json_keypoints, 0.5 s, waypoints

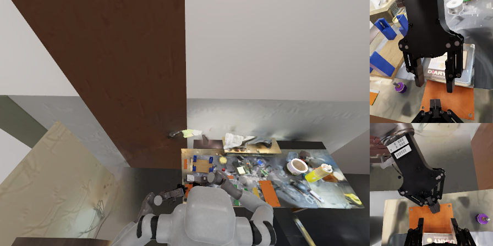R 287 49 56, 1 59 -81, 100 -2 0, 45. L 286 80 29, 42 -78 -47, -90 -29 -33, 0. Camera -63 66 1197, 65 3 -76, 4 -100 -1
{"right": {"points": [286.1, -21.9, 153.2, 254.7, 49.2, 56.2, 319.5, 47.8, 55.9]}, "left": {"points": [234.9, 173.4, 84.6, 276.8, 77.3, 25.4, 294.8, 83.1, 32.1]}}

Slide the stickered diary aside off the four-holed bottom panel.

{"right": {"points": [286.9, -17.3, 145.5, 255.6, 53.5, 48.3, 320.7, 51.6, 47.6]}, "left": {"points": [235.3, 172.3, 80.3, 277.4, 76.2, 21.1, 295.3, 82.0, 27.8]}}
